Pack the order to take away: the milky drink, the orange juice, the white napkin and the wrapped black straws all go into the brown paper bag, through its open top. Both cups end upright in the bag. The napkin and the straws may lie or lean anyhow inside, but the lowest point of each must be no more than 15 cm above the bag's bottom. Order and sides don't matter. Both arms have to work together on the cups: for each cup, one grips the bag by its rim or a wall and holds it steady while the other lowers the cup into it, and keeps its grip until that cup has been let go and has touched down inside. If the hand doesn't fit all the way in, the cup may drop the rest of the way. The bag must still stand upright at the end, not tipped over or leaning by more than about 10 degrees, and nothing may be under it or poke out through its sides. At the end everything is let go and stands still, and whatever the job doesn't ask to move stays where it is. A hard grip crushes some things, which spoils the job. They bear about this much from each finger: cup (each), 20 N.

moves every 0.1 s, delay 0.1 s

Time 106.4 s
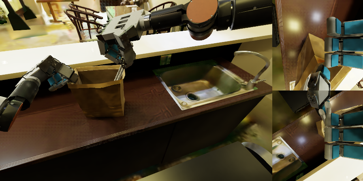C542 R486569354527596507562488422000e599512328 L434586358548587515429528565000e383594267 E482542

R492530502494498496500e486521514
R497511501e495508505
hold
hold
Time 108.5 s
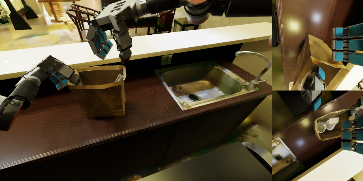C542 R484553355522597508563492423097e599510327 L434586359547587514429528565036e384593268 E482542

R500499500500500501540 L500489500
R500500500500500501526 L500487500
R500500500500500500510e499496496 L500487500
Re498496495 L500488500
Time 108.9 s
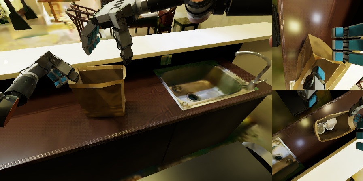C542 R484552355521597508563493423138e599510327 L434581358547587514429528565036e384590269 E482542

L500489500
L500491500
R501502502 L500492500
L500493500
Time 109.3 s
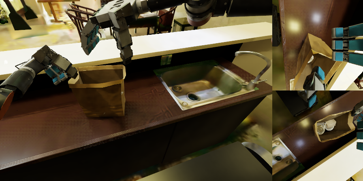C542 R483552354521597508563493423138e599509326 L434577358547587514429528565036e385588270 E482542

L500493500
L500494500
L500494501
L500495500
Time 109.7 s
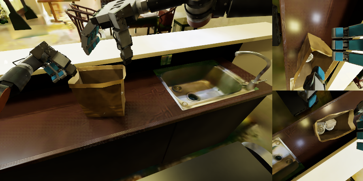C542 R484552355521597508563493423138e598509326 L434575358547587514429528565036e385586270 E482542

L500496500
L500496500e505503500
L500496500e506503500
L500497500
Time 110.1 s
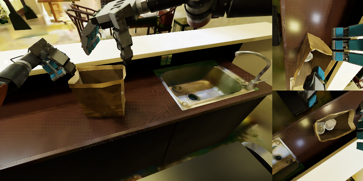C542 R484552355521597508563493423138e598509326 L434573358547587514429528565036e387586271 E482542

L500497500
Re499496496 L500497500
Re499496496 L500497500
L500498500
